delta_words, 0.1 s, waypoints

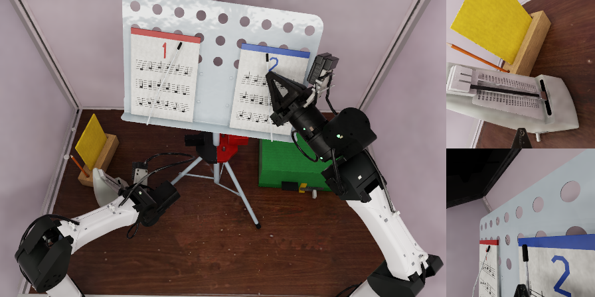R 101 497 477, -60 -27 75, 60 46 65, 0. L -300 967 448, -60 49 63, 74 64 20, 0. Camera 1113, 1 85 53, 100 -1 0

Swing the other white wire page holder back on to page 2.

R left 7 down 12 away 17 ccw 2 tipleft 1 L down 1 tipaway 0
